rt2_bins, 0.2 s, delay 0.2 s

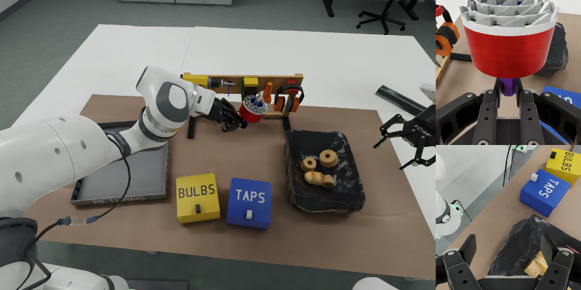R 390 -420 343, -40 58 -71, 82 57 0, 78. L 518 -20 303, 15 -78 -60, -98 -20 1, 22. Camera 17 7 866, 58 7 -81, 10 -100 -1

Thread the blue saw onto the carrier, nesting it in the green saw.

0 128 128 128 128 128 128 28 135 132 129 130 129 170 255
